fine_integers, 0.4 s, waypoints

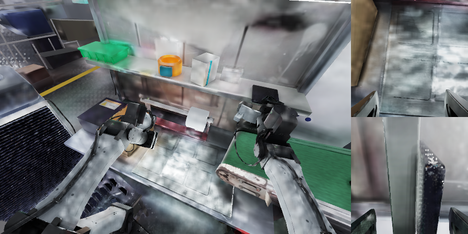R 581 -50 384, 98 19 -4, 4 2 100, 69. L 281 318 228, 53 15 -83, 28 -96 0, 63. Camera 26 11 731, 61 39 -69, 55 -84 1
58089,-5047,38375,11265,13861,13165,6881,28068,31812,22791,-29039,-4104,-8762,6346

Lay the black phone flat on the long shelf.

58033,-4971,39506,11130,13502,13450,6976,28072,31814,22804,-29034,-4099,-8772,6202
